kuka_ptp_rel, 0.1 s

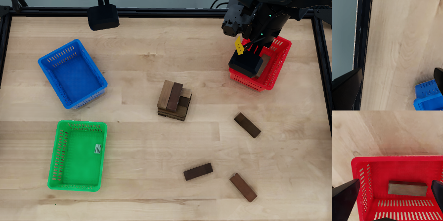R joints -40 106 80 -65 0 -10, 213 -205 88, 0 0 -100, 87 -49 0, 79. L joints 45 130 122 -81 0 34, 313 145 112, 1 -2 -100, -98 -18 -1, 79. Camera -118 16 708, 29 -3 -96, -1 -100 3

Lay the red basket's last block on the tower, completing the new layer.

R: PTP_REL {A1 -1.61, A2 -1.93, A3 -2.81, A4 0.89, A5 0.14, A6 -0.73}
R: GRIP(79.8)
L: GRIP(79.8)
